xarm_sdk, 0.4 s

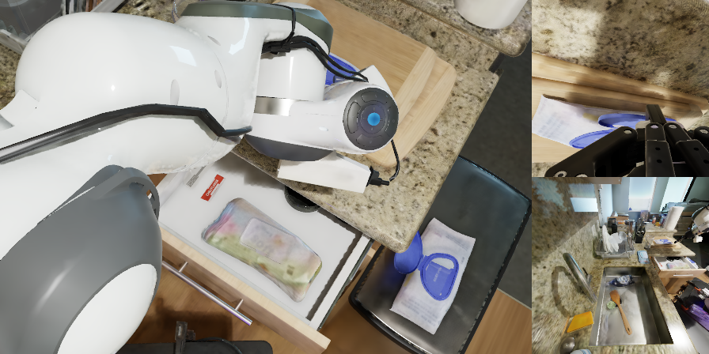R 522 -350 117, 59 4 -81, 14 98 15, 0. Camera 4 -198 846, 47 -9 -88, -4 -100 8
arm.set_servo_cartesian([521.5, -349.8, 116.5, 169.3, 34.7, 165.9])
arm.set_gripper_position(0)

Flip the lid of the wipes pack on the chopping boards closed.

arm.set_servo_cartesian([560.0, -360.6, 73.1, 172.6, 35.3, 167.5])
arm.set_gripper_position(4)
